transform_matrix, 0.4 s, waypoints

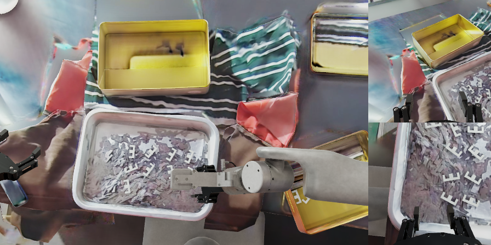R 224 57 79, -7 50 -86, 99 13 -1, 43. L 265 422 276, 76 -33 -56, -39 -92 1, 71. Camera 186 86 1000, 21 2 -98, 8 -100 0
right matrix: -0.109 0.991 -0.073 0.224 0.856 0.130 0.499 0.057 0.505 -0.008 -0.863 0.079; gripper: 0.043
left matrix: 0.519 -0.392 0.759 0.265 -0.210 -0.920 -0.332 0.422 0.828 0.013 -0.560 0.276; gripper: 0.071

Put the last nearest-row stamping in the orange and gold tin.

right matrix: -0.195 0.972 -0.132 0.213 0.808 0.236 0.540 0.221 0.556 -0.002 -0.831 0.056; gripper: 0.044
